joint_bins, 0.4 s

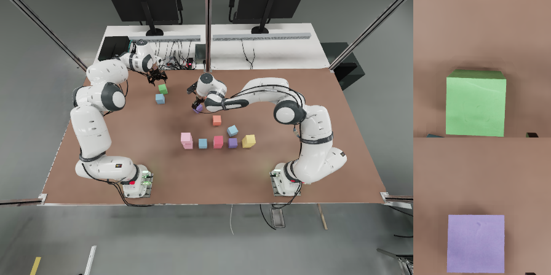R joints 25 51 34 -76 -38 133 23, 521 82 110, 17 17 -97, 71 -70 0, 85. L joints -2 43 -11 -78 9 122 -32, 728 412 110, 0 0 -100, 30 -95 0, 86. Camera -110 30 1031, 36 0 -93, -1 -100 0

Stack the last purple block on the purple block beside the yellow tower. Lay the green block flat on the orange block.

145 159 116 165 129 127 124 255 128 150 128 140 131 137 132 254
